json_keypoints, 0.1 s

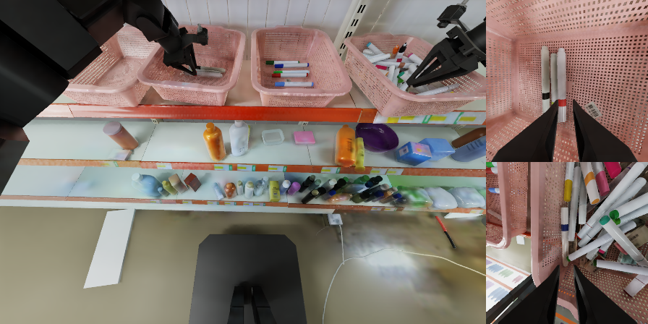R 581 -397 109, 14 33 -93, 16 -94 -30, 21. L 737 194 48, 31 -29 -91, -94 1 -33, 22. Base. Camera 218 26 338, 50 0 -87, 1 -100 0
{"right": {"points": [563.9, -436.1, 220.7, 577.4, -377.6, 114.8, 584.2, -416.3, 102.3]}, "left": {"points": [700.0, 229.2, 157.0, 717.3, 194.6, 41.4, 757.3, 194.3, 55.3]}, "base": [0.0, 0.0, 0.000]}

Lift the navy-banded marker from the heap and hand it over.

{"right": {"points": [566.7, -432.5, 223.3, 580.2, -373.5, 117.6, 587.5, -412.8, 104.9]}, "left": {"points": [700.2, 226.8, 154.8, 717.3, 192.2, 39.3, 757.0, 191.8, 52.9]}}
